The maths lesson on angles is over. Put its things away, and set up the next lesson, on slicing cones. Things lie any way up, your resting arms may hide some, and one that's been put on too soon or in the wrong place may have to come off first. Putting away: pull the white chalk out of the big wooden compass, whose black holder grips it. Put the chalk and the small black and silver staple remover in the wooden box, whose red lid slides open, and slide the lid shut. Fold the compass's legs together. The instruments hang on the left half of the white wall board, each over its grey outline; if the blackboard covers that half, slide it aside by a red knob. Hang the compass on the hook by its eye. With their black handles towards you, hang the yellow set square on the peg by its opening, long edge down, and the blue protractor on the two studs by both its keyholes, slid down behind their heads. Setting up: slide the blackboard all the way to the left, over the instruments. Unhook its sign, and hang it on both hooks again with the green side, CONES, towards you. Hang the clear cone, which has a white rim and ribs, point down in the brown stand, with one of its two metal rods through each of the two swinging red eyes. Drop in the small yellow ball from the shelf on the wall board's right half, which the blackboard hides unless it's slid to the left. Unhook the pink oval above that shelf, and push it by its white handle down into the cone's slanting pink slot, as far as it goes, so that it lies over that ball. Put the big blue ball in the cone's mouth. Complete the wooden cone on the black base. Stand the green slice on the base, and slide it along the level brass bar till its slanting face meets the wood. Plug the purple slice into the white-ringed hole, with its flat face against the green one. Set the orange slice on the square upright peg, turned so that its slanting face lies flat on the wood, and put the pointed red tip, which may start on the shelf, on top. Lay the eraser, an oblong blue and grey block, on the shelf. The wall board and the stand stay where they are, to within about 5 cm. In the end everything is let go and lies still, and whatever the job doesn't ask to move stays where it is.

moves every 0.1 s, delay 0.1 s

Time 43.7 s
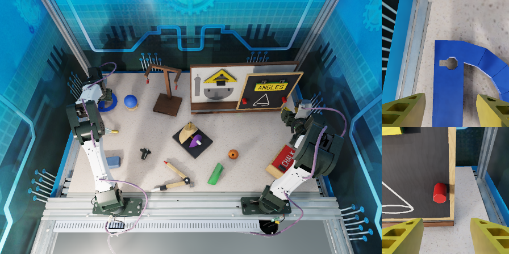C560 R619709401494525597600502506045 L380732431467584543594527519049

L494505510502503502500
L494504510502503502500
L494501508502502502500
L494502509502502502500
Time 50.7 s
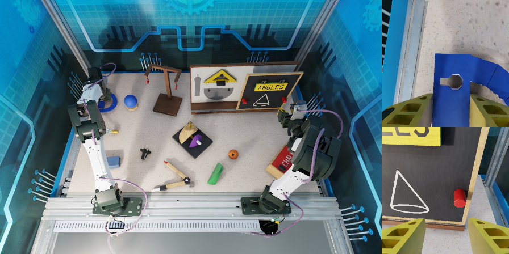C560 R612706399488520597599496513041 L378736433468585541595528516032

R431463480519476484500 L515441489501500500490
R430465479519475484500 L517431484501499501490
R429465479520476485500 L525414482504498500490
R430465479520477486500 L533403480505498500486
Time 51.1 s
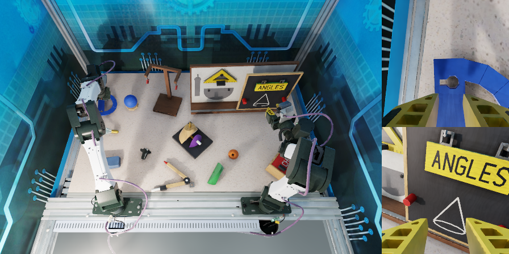C560 R589695392464506593590477536036 L381729430469587538595527515022

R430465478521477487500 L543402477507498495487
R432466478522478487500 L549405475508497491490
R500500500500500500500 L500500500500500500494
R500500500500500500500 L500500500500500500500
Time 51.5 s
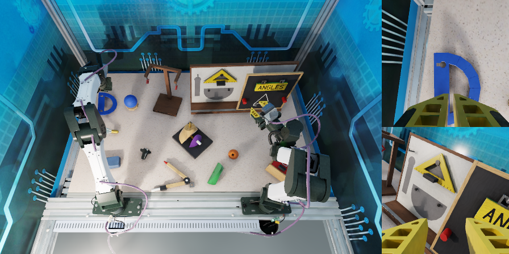C560 R570685387444495583578461550036 L390709428471586542596525515004

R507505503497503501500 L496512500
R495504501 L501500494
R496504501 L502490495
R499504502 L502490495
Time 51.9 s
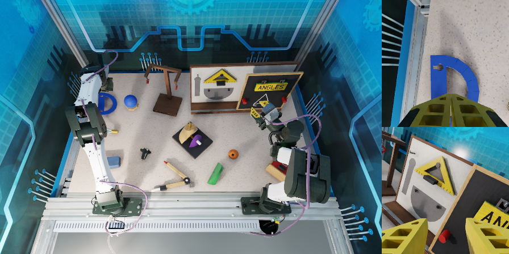C560 R570684386444494582577459549036 L391711429472586543596524514000

R499504502 L502490495
R499504502 L497485492504499501500
R499504502 L491480489507498503500
R499504502 L490483476507498503540
R499504502 L488478470509498504540
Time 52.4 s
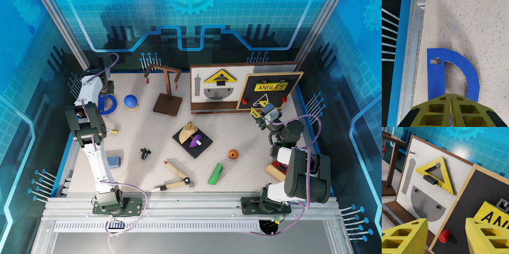C560 R570684386444494582577459549036 L391716425472587540596524514008

R499504502 L490473477509498505533
R499503502 L492474482509498505511
R499502501 L494479485508499504505
R500501501 L494484483506499504500
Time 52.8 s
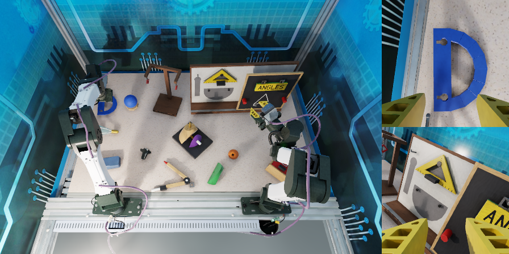C560 R570685386443495582577460550036 L390716416471586542596525516049

L493483487506498504500
L492480492507498504500
R501499501 L491483498507498504500
R501499501 L490485501506498504500
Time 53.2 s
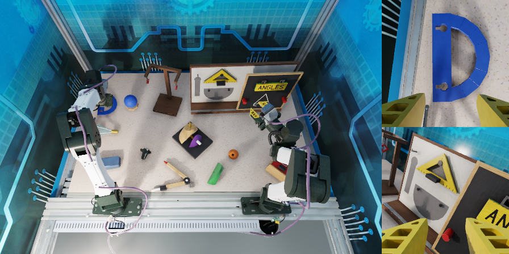C560 R569685386443496582576461551036 L390718412470586541595525515049

R502499501 L489487503505498504500
R502499501 L490490503504499503500
L491493502503499503500
L491497502502499503500
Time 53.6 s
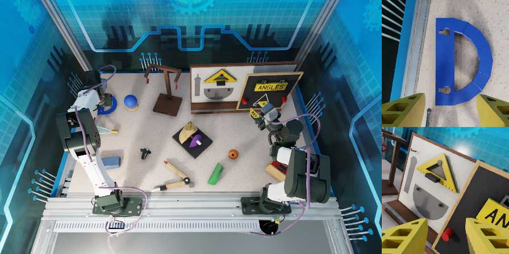C560 R569685386443496582577461551036 L388718413469584544595526516049

L492500501
L492503501
L493504500
L493505498
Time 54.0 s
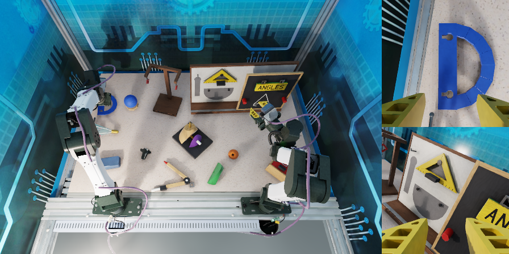C560 R569685386444496582577461551036 L388717414469583546595527517049

L494504497
L495502497
L495502497
L495502497
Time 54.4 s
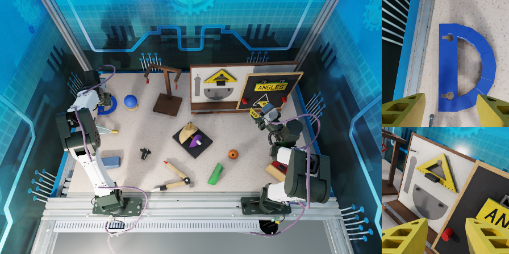C560 R570685386444496582577461550036 L387718414468583546595527517049

L495502497
L495502497
L495502497
L496502497
L497501498
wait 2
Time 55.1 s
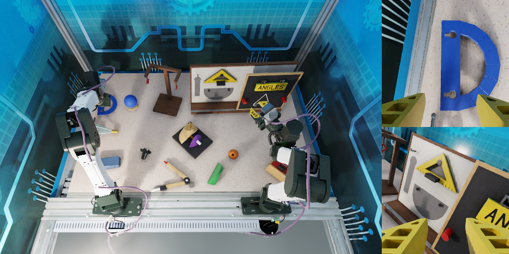C560 R570685386444496582577461550036 L386719413467583545595528517049

hold
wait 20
L500503501
L499507504
L498510505499500499500
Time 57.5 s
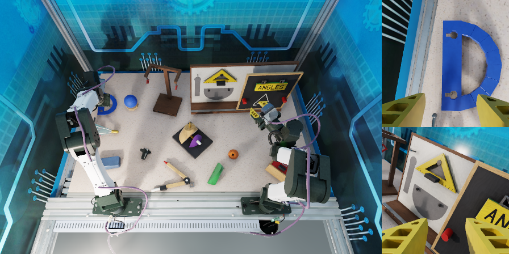C560 R570685386444496582577461550036 L386719414467583545594528518049

L498509504
L498504503
L499497504
L500494505
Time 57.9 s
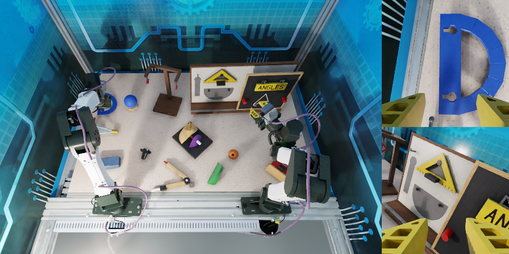C560 R570685386444496582577461550036 L385722413467584543594528517049

L500494505
L500494505
L500494505
L500494505
L500494505
L500495504
L501497503
L501499501
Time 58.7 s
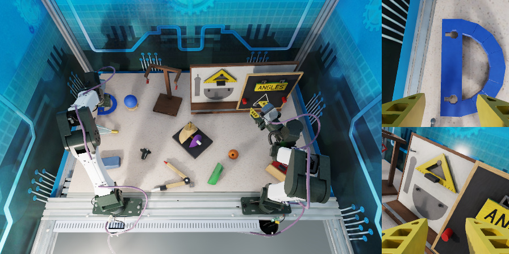C560 R570685386444496582577461550036 L385721414467583544594528518049

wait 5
L501501499
L502502499
L502502499
L499505503500500500500
L497509507
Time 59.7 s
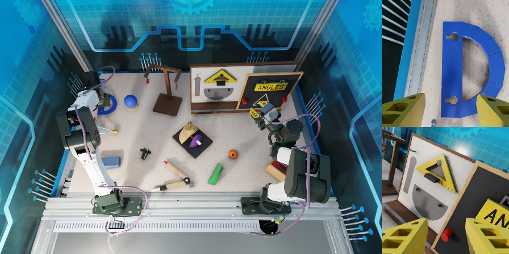C560 R570685386444495582577461550036 L385721415467583545594528518049

L494518512
L491523515
L492518513
L493514513
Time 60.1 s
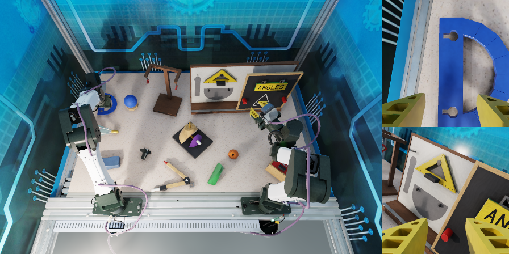C560 R570685386444495582577461550036 L383728417467584542594528518049

L494509513503500501500
L494507515504500501500
L495507513503500501500
L496507510
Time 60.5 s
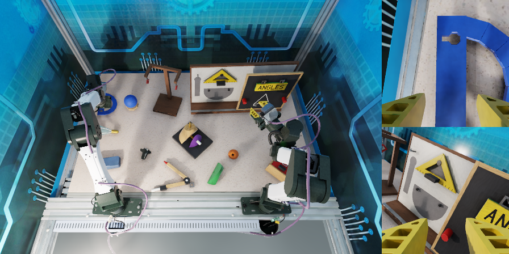C560 R570685386444495582577461550036 L381732419467584542594529518049

L496505509
L496504509
L496502508
L497503508
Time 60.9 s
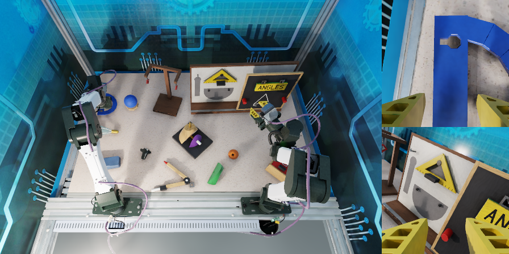C560 R570685386444495582577461550036 L380735421466584542594529518049

L497504507
L497503507
L498502505
L498499505
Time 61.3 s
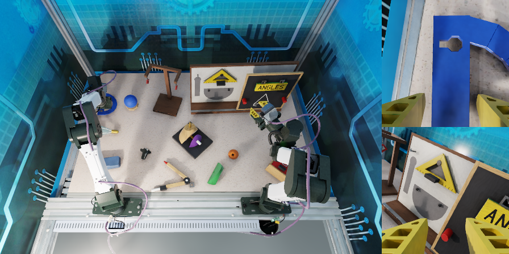C560 R570685386444495582577461550036 L380737422466584542594529518049

L499498505
L500498505
L500498505
L500498505
L499498504
L500499504
L500499504
L500498504
L500499504
L500499504
L500499504
L500499504
L500499504
L500499503
L500500502
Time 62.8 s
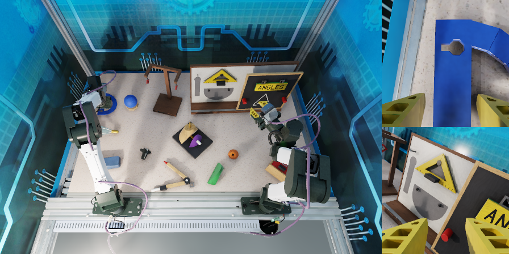C560 R570685386444495582577461550036 L379736422466584543594529518049

hold
hold
L500501500499500500493
L500501500499500500493
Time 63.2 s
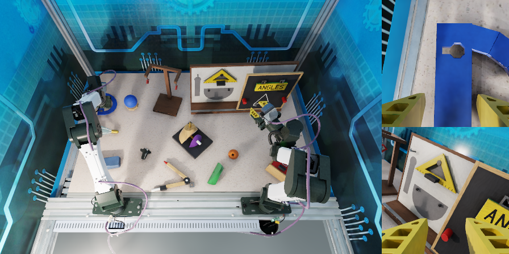C560 R570685386444495582577461550036 L379736423466583544594529518048

L500501500499500500486
L501501499499500500486
L501501498499500500486
L501501498499500500486
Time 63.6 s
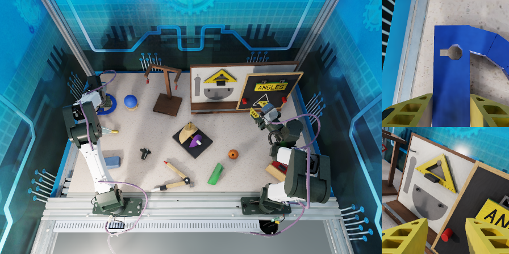C560 R570685386444495582577461550036 L379736423466583544594529519032

L501501498499500500493
L501501498499500500493
L501501498499500500493
L501501498
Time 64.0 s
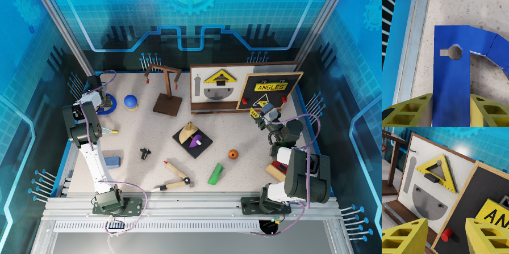C560 R570685386444495582577461550036 L379736423466583544594529519032

L501501498
L501501498
L501501498
L501501498
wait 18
R493505496497493498529 L501490495498500499490
R486510492493486496529 L503480491497501499490
R481511492489480493514 L504465498501503499490
R478513492487476490500 L506451505505506499490
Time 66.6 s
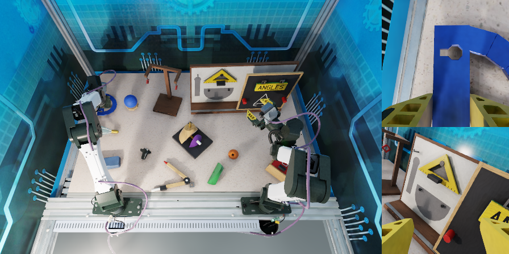C560 R568685386440498580574461555064 L379736422466585541594529518032

R472509485486472488500 L508452509508510499490
R466510476484468488500 L510451513511514499490
R459506462484466488500 L513444511515521500490
R453502450484464488500 L516442505517526500490
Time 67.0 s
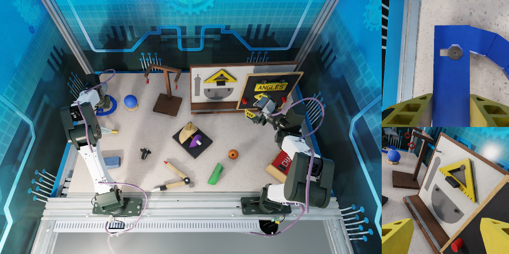C560 R563682387425512565554456571065 L382731419470587540595529509032

R449497438484462488500 L521436496520532501490
R447490430483461488500 L523428496524536501490
R447483422484459488500 L528423495527539502490
R446478416483457488500 L532422496529540502490
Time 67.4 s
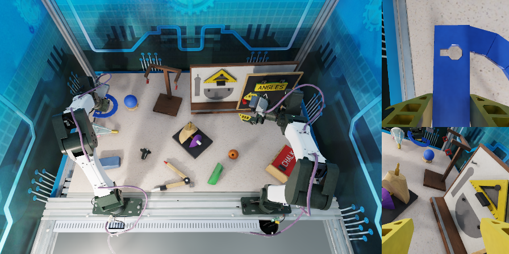C560 R552678379414528542526454585065 L388721411485585551595526484032

R448478413482457488500 L536427494529541503490
R452479412481459488500 L539432492529542503490
R462482419482464489500 L541436489530542504490
R472486429483471490500 L543437486531541504490
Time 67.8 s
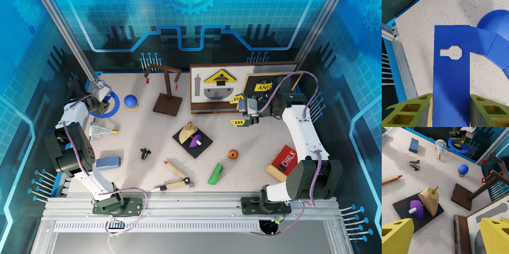C560 R539668364409541511490454588065 L398707404506575566585531457032

R484496450484482493500 L545438484532541504490
R489502469486490496500 L547438483533541504490
R485509476488494498500 L548441481534540504490
R479513478489495500500 L550444478535539504490
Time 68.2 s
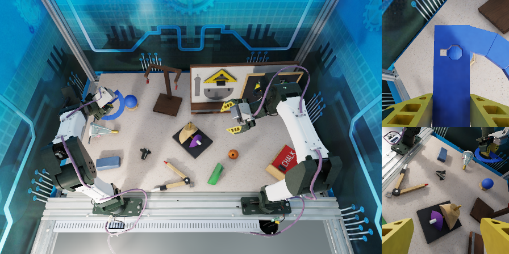C560 R532664354413548492470459586065 L410696397529563572565543437032

R480513477489496500500 L554447476536539504490
R485512477489497500500 L557447475537540504490
R493505482491499501500 L558449474538539504490
R497503484492499501500 L558451472538538504490
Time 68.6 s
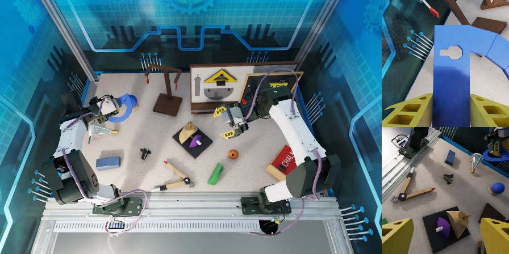C560 R527668350414549487465463586065 L424688389550548572541560432032

R499503486492499501500 L559454469538537504490
R499503486492499501500 L558455468539535503490
R499503485492499501500 L559457467540535502490
R499503485492499501500 L560459465541534502490
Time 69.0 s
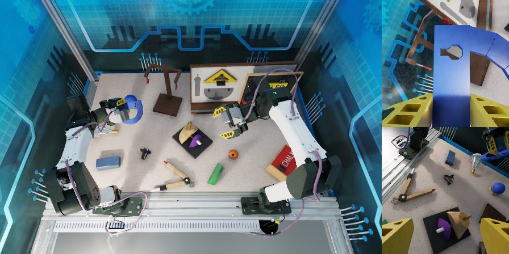C560 R527667350414549487466463587065 L440681381570532564518578440032

R499503485492498501500 L562461464542533501490
R499503485492498501500 L562463462543533500490
R499503485492498501500 L563465460543532499490
R499503485493498501500 L562466459544531499490
